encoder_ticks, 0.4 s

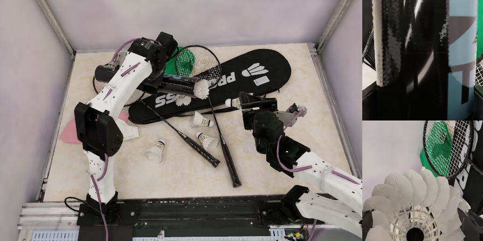R joints 40 54 30 6 41 88, 310 -159 221, 97 -4 -25, -25 -23 -94, 54. L joints -28 116 118 -80 -32 -103, 417 154 197, 40 38 -83, 91 -26 32, 63. Camera -158 20 953, 48 3 -88, 0 -100 -4
2500,2664,2393,2122,2517,3051,54,1725,3366,3393,1142,1685,872,63

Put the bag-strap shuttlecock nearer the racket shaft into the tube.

2575,2723,2368,2372,2639,2983,49,1725,3366,3393,1142,1685,872,22
